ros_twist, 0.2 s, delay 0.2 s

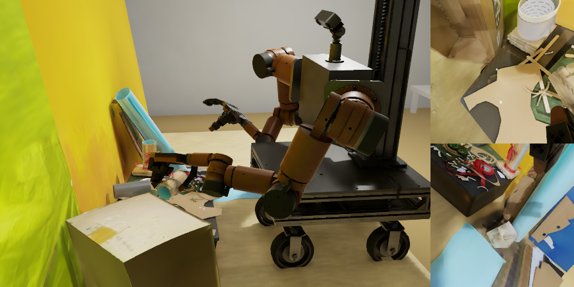R 339 -559 189, 78 0 -62, 1 100 1, 150, tips -94 -46 167, -184 -207 115, -160 -231 111, -37 -91 42, -19 -109 35. L 563 31 113, 5 17 -98, 99 -16 2, 53, tips -91 68 154, -118 141 147, -89 154 146, -37 90 43, -19 109 34. Camera 561 1713 911, -10 -93 -34, -99 10 0

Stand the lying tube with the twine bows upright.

right_twist: {linear: {x: 0.000, y: 0.000, z: 0.000}, angular: {x: 0.00, y: 0.00, z: 0.00}}
right_gripper: {position: 0.150}
right_thumb: {thumb_x: 0.000, thumb_y: 0.000, thumb_z: 0.000}
right_index: {index_x: 0.000, index_y: 0.000, index_z: 0.000}
right_middle: {middle_x: 0.000, middle_y: 0.000, middle_z: 0.000}
right_ring: {ring_x: 0.000, ring_y: 0.000, ring_z: 0.000}
right_little: {little_x: 0.000, little_y: 0.000, little_z: 0.000}
left_twist: {linear: {x: -0.102, y: -0.034, z: 0.148}, angular: {x: -0.28, y: -0.19, z: -0.52}}
left_gripper: {position: 0.050}
left_thumb: {thumb_x: 0.005, thumb_y: -0.003, thumb_z: 0.002}
left_index: {index_x: 0.000, index_y: 0.000, index_z: 0.000}
left_middle: {middle_x: 0.000, middle_y: 0.000, middle_z: 0.000}
left_ring: {ring_x: 0.000, ring_y: 0.000, ring_z: 0.000}
left_little: {little_x: 0.000, little_y: 0.000, little_z: 0.000}
